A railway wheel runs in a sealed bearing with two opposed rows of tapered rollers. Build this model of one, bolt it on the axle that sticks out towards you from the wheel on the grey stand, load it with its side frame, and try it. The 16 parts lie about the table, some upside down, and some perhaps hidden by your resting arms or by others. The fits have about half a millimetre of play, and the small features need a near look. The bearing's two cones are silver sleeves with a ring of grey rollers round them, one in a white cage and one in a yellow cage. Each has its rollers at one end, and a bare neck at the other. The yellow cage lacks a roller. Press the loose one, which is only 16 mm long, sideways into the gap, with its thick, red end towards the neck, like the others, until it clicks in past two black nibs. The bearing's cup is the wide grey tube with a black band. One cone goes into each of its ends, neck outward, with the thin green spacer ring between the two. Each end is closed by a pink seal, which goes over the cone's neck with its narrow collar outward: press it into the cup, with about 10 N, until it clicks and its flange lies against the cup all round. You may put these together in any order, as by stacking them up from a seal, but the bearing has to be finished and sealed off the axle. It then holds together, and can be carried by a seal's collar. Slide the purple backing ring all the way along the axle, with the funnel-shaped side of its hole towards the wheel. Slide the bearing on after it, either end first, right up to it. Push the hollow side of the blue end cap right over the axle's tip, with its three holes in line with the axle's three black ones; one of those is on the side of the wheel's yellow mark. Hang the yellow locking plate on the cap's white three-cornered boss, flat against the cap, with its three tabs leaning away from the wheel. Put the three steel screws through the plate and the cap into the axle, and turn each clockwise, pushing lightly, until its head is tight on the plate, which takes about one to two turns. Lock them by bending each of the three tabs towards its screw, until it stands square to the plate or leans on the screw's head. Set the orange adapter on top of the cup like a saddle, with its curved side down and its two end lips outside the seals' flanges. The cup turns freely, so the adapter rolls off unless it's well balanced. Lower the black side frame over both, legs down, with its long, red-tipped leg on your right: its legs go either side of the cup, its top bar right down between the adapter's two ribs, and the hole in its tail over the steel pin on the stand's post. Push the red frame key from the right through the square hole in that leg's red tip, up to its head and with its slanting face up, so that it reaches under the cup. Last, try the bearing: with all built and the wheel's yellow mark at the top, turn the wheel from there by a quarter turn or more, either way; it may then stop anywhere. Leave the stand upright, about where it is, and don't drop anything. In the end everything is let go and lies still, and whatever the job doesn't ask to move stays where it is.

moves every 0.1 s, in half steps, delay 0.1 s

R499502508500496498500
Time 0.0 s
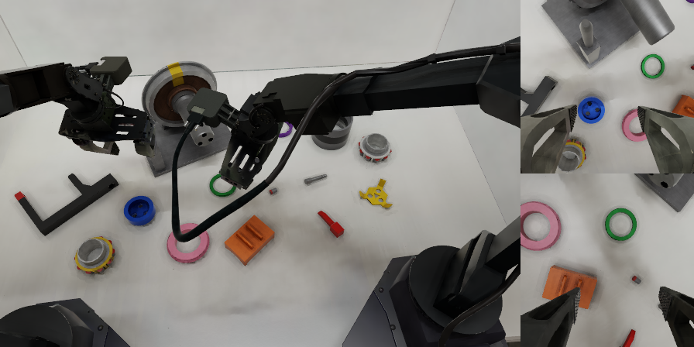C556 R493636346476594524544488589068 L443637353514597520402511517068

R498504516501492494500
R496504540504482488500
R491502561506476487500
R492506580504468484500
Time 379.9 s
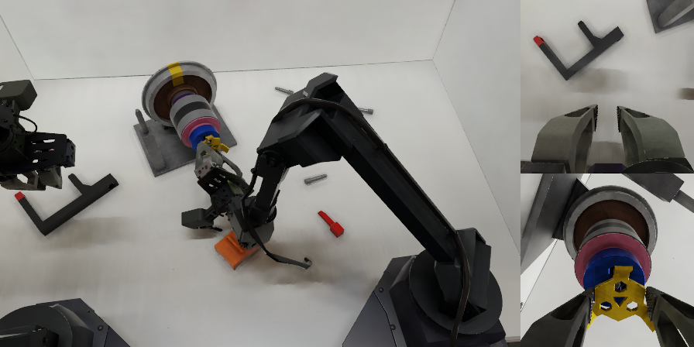C556 R473650368454499589458412477044 L414631331497599515401499485021

R496514501
R496512501
R498510500
R498506500
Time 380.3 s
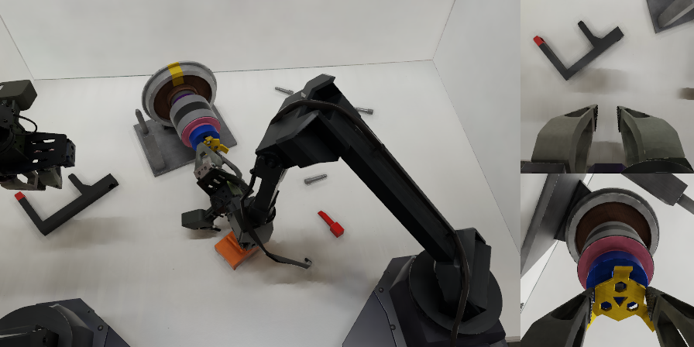C556 R472652368454499589457413477044 L414631331497599515401499485021

hold
hold
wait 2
R497500504502500498490
R495500505
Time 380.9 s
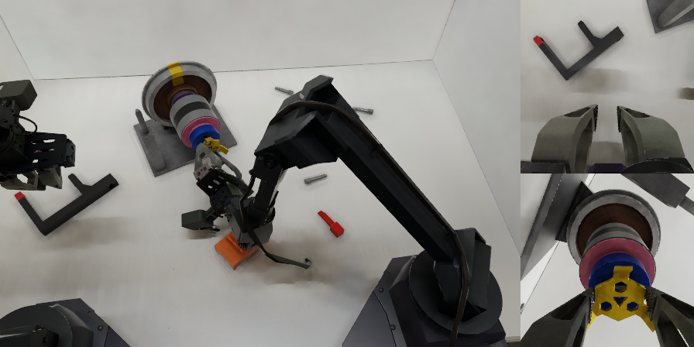C556 R472652368454499589456413477044 L414631331497599515401499485021

R497498508
R497498508
R499498506
hold
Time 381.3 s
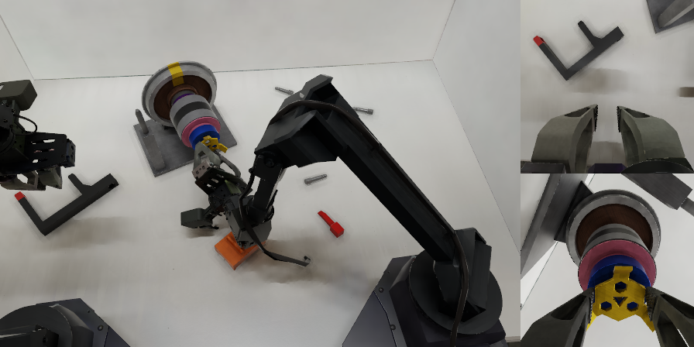C556 R472652370454499589456414476044 L414631331497599515401499485021

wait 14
R498500502
R497500504
R495500509
R494500511
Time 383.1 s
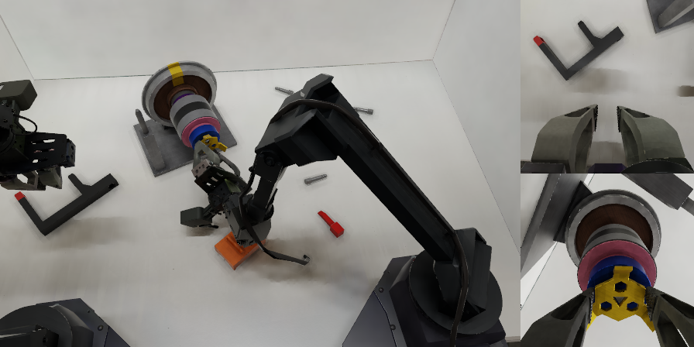C556 R471652370454499589456413476044 L414631331497599515401499485021

R495502509
R495502505
hold
hold
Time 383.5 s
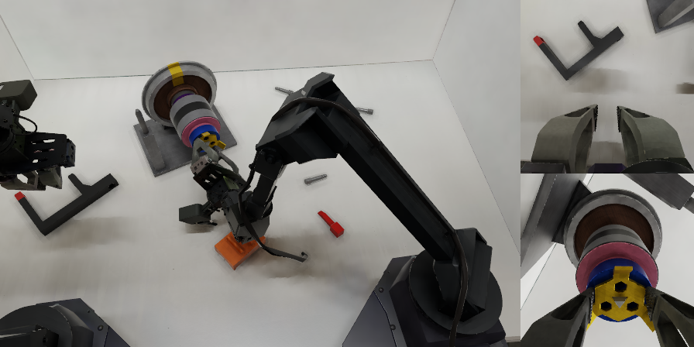C556 R470652372454499589456413476044 L414631331497599515401499485021

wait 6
R498500502
R497500504
R497500504500500498514
R497498504502500498510
R498500502500500500507
R499496504
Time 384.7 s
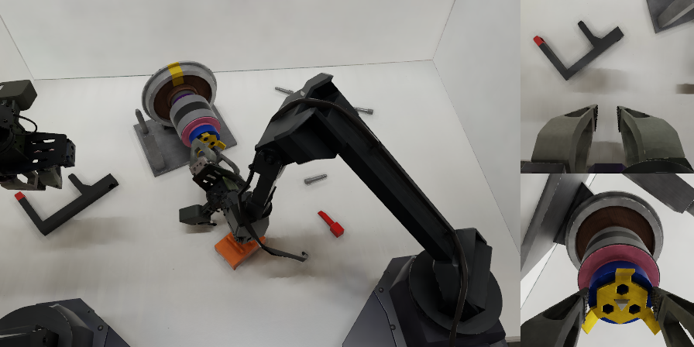C556 R470652372454500589455414476053 L414631331497599515401499485021

R499496504
R499496504
R508498487
R514498474
R520500465
R514502464
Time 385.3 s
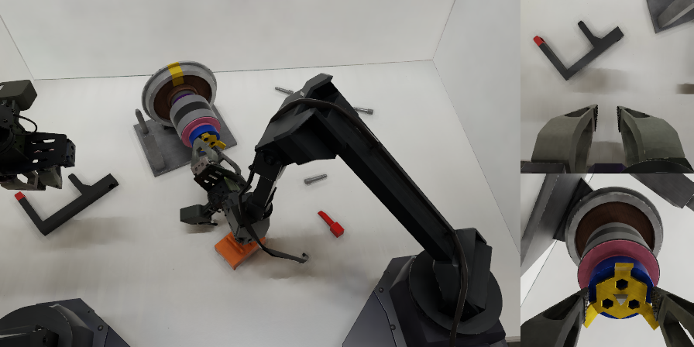C556 R472652371455499589455414476053 L414631331497599515401499485021

R511502467
R513502470
R514500472
R512498472
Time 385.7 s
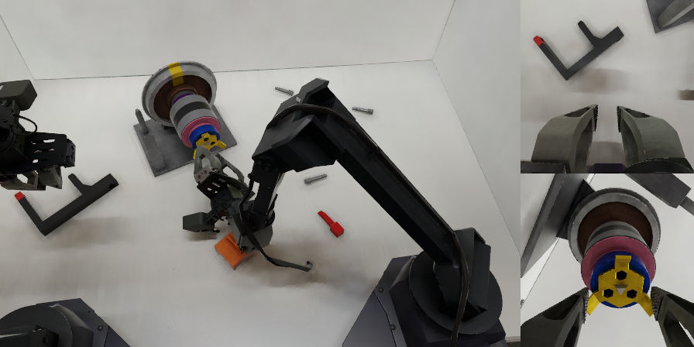C556 R473652367455499589455414476053 L414631331497599515401499485021

R512498472
R512496474
R510496475
R507496481
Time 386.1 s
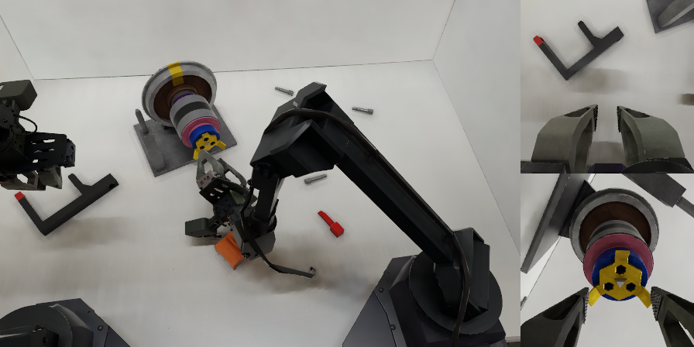C556 R475653364455499589455414476053 L414631331497599515401499485021

R504494486
R504496488
R506496489
R502494490
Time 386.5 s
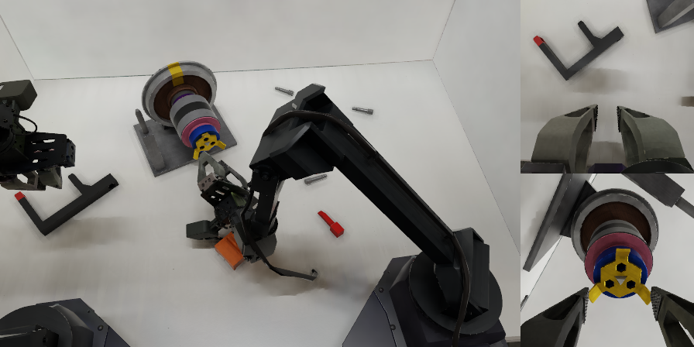C556 R475653363455499589455414476053 L414631331497599515401499485021

R501494494
hold
hold
hold
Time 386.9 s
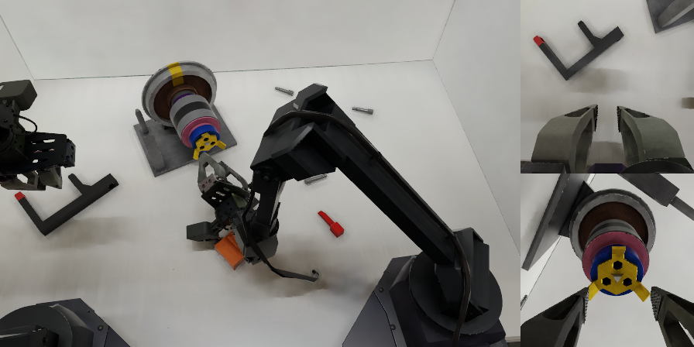C556 R475652362454499589455414476053 L414631331497599515401499485021

hold
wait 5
R506494501497502504478
R512490502497506506478
R532478501494512513488
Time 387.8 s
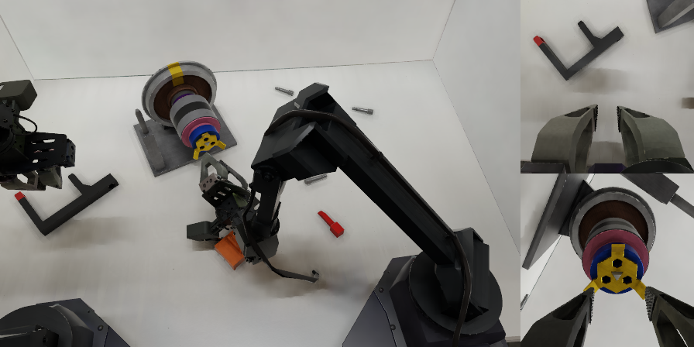C556 R476651362455499589456413477037 L414631331497599515401499485021

R547470499491518521500
R561458497488524526500
R570456494488526528500
R574460491489528531500
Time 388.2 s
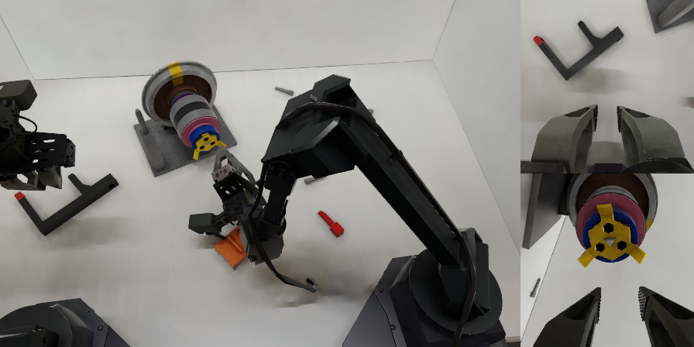C556 R484645362466499594467407487031 L414631331497599515401499485021

R576464489489528531500
R556476492493518519500
R554480494493518519500
R561482495492524525500
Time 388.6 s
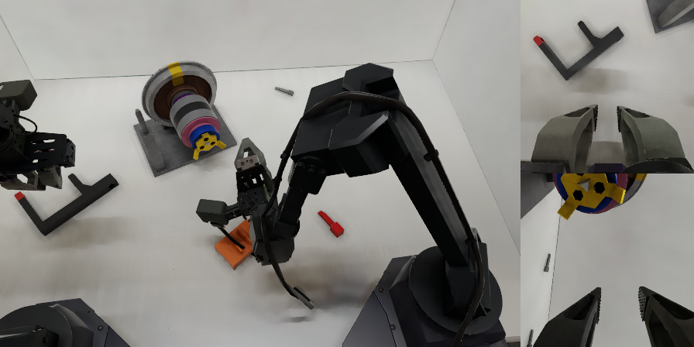C556 R496638361480499598482402496031 L414631331497599515401499485021

R563486499493528531500
R554494502493528531500
R545502509493528531500
R541506510493528533500
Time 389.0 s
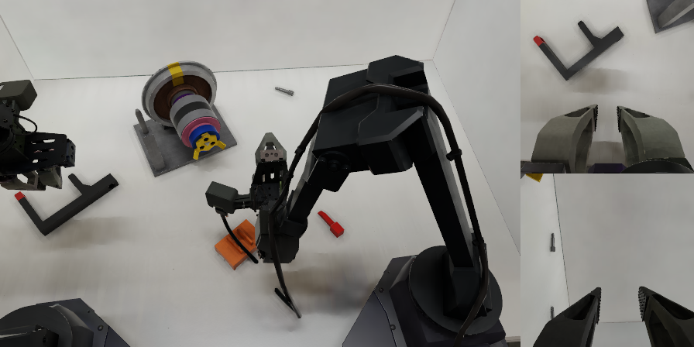C556 R506635361497501600502400501031 L414631331497599515401499485021

R539508512495528536500
R534508513497530536500
R532510513497530536500
R531510511499530536500
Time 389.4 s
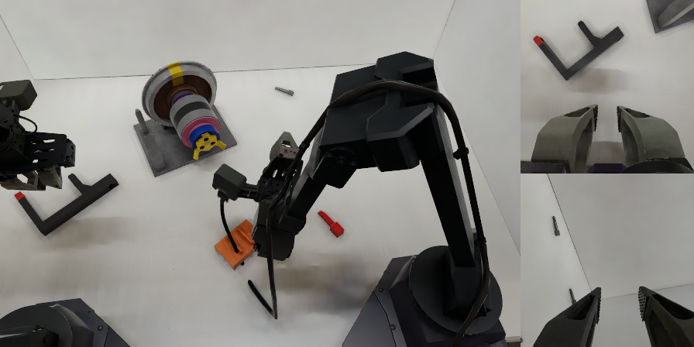C556 R513636362513504599523403501031 L414631331497599515401499485021

R531510509499530536500
R529512506499530536500
R530514505501530536500
R528514504501530536500
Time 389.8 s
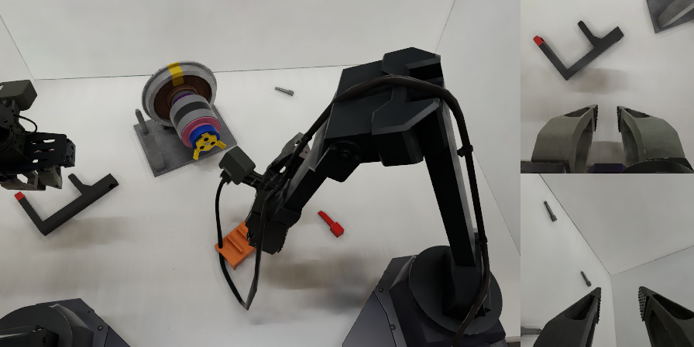C556 R519637362529509595544410496031 L414631331497599515401499485021

R526514502501530535500
R524514500503532535500
R523516497503532535500
R523516497503532535500
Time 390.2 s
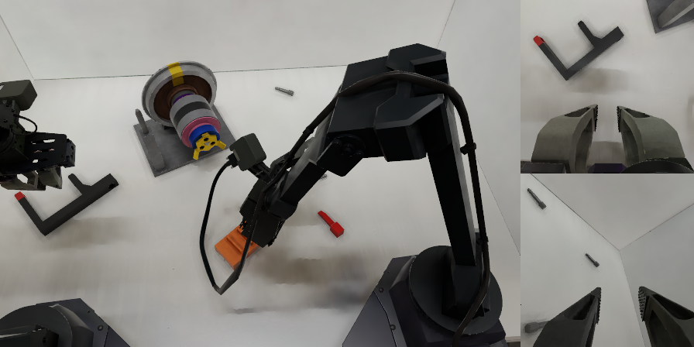C556 R524639361545516588562423483031 L414631331497599515401499485021

R519516495505532535500
R517516494505532535500
R515518492505532533500
R513518492505532533500
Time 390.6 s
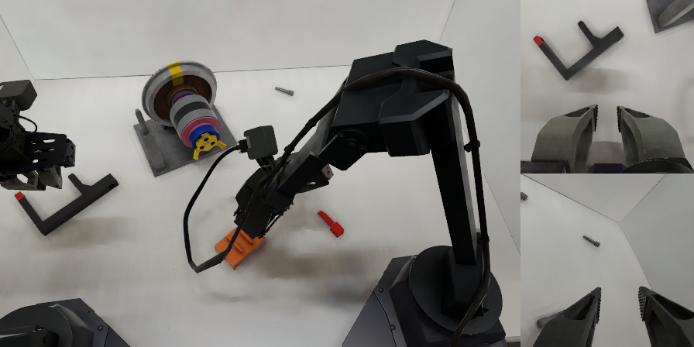C556 R528642358556524579572438468031 L414631331497599515401499485021

R512518490507532533500
R510518489507532533500
R506518489507532531500
R504518488507534531500
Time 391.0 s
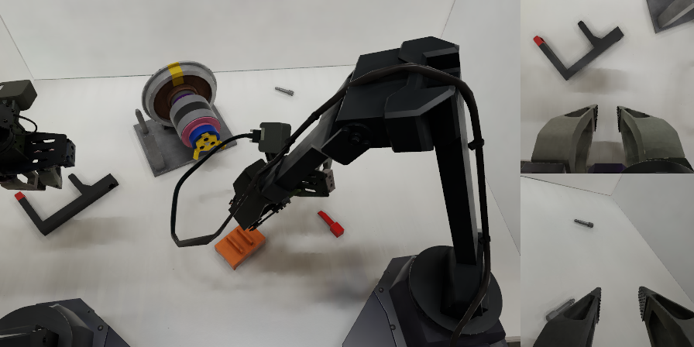C556 R531644356564532570574453453031 L414631331497599515401499485021

R499522494507534531500
R490528498507534531500
R480538509508536529500
R473548516508534528500
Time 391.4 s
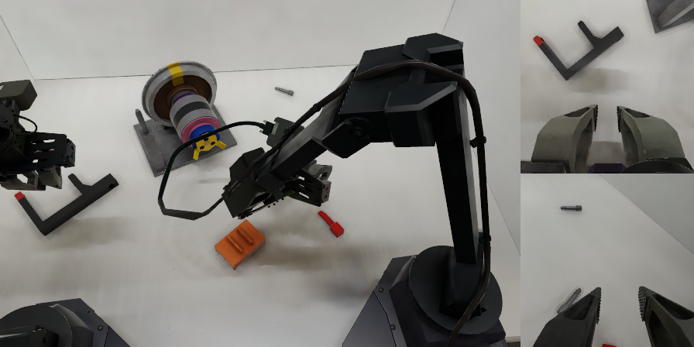C556 R530647354570541558570471435031 L414631331497599515401499485021

R470558522508536528500
R468560525506536525500
R468558527507534523500
R474554526505528519500
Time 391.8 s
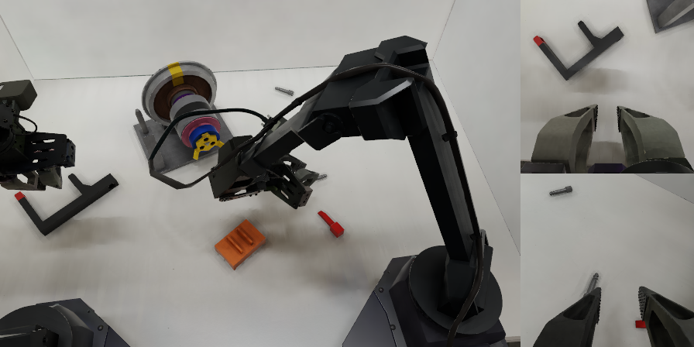C556 R524656356574552543556488418031 L414631331497599515401499485021

R478546523506524517500
R481540521504518513500
R485534518502514510500
R489530517503512509500
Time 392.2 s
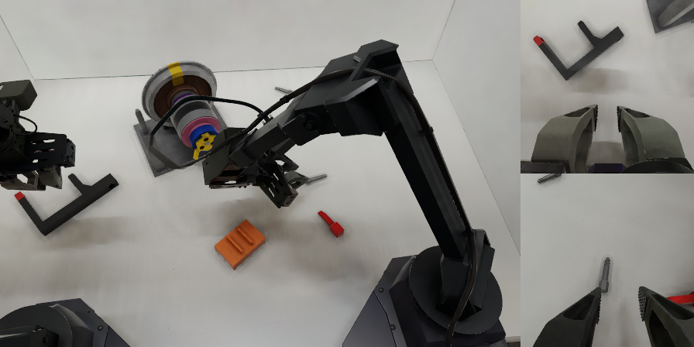C556 R521662359574557536547495412031 L414631331497599515401499485021

R490526515503512507500
R490524515501510506500
R494518513501506504500
R494520513501506504500
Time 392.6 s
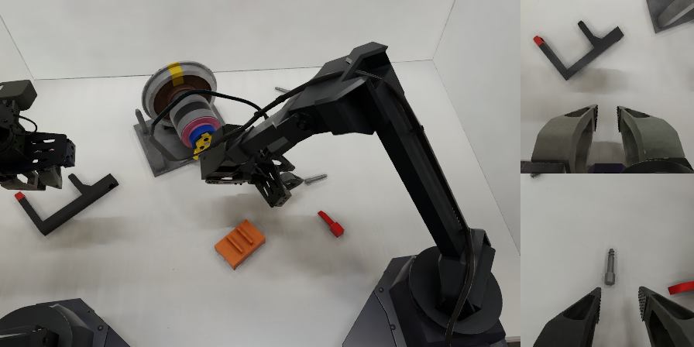C556 R520664360573560532541499409031 L414631331497599515401499485021

R494522515501508504500
R494520513499506504500
R496514512
R499512508
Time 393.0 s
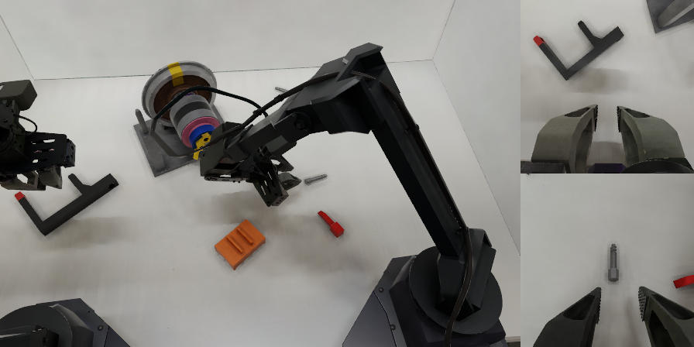C556 R519666361573561530537500407031 L414631331497599515401499485021

R499510508
R499510508
R499510508
R501508506
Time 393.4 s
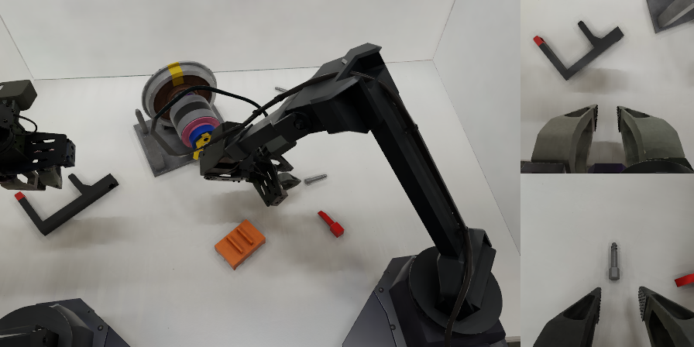C556 R519667361573562530537500407031 L414631331497599515401499485021

R499504504
R499502504
hold
hold
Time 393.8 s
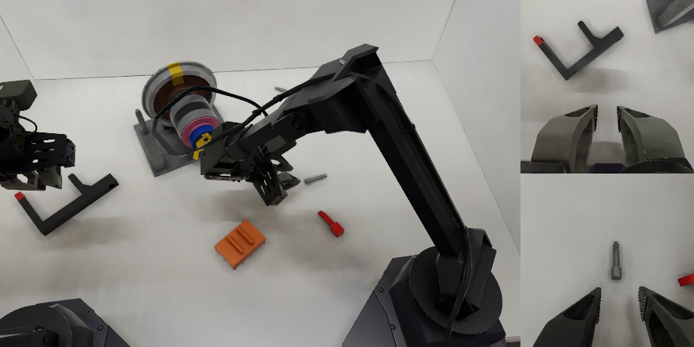C556 R519668362573562530537500407031 L414631331497599515401499485021

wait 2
R504504503
R508510503
R513524506
R521530509502502500500
R519524505
R522520501
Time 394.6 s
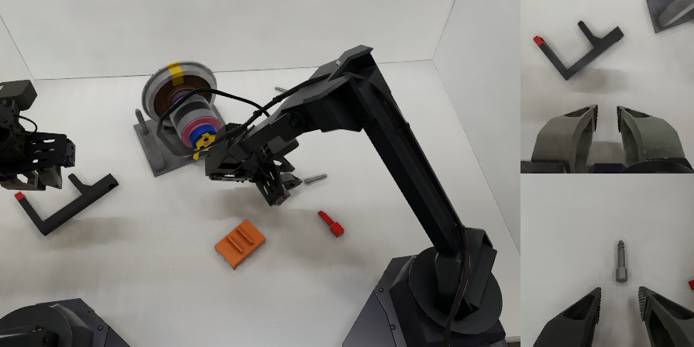C556 R520671364573562530537501407031 L414631331497599515401499485021

R524520502
R528520502
R522514499
R519512497
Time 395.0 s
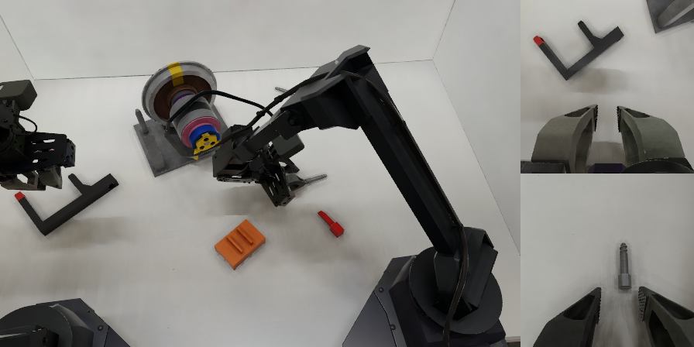C556 R523674365572562530537501407031 L414631331497599515401499485021

R519512497
R521512497
R522512499
R517508496
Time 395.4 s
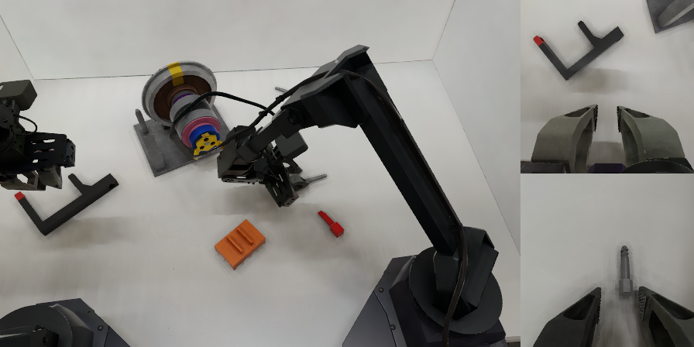C556 R525676366572562530537501407031 L414631331497599515401499485021

R515508494
R515508494
R513504496
R513504494
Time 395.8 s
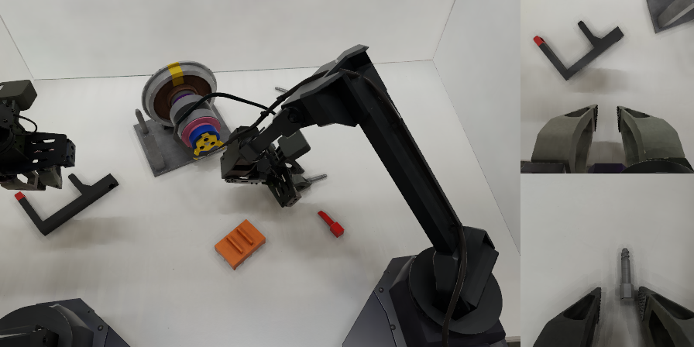C556 R526677366572562530537501407031 L414631331497599515401499485021

R509502493
R507502491
R507500491
R505502493
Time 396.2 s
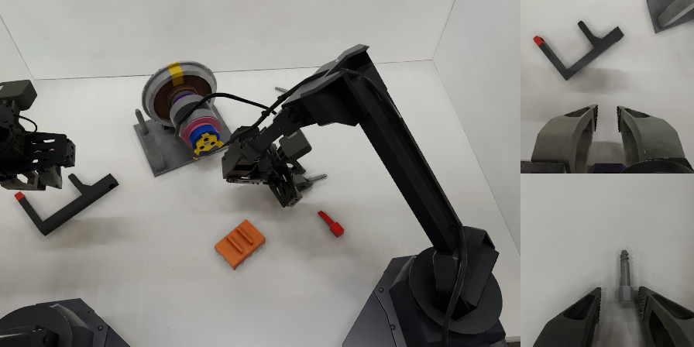C556 R527677366573562530537501407031 L414631331497599515401499485021

R505502495
hold
hold
hold
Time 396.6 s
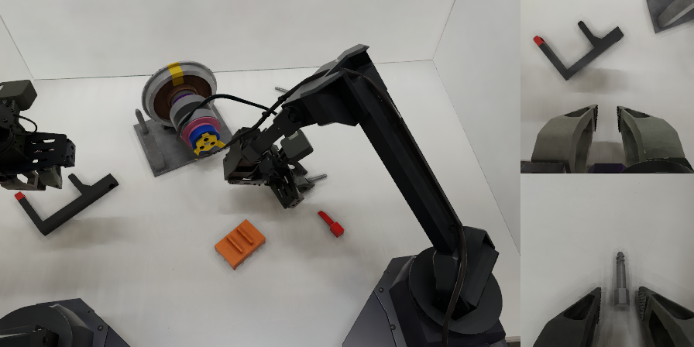C556 R528677365573562529537501407031 L414631331497599515401499485021

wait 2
R498500500500500500470
R500498500500500500470
R500498502500500500484
R500498500500500500488
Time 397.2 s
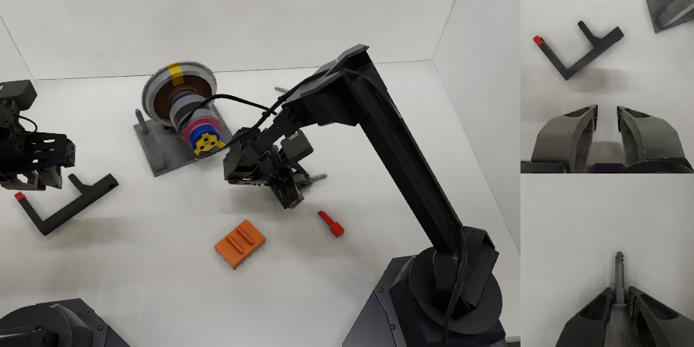C556 R528677365573562529536501407013 L414631331497599515401499485021

R500500500500500500488
R500500502500500500488
R500480502
R500462500
R498448502
R495442503
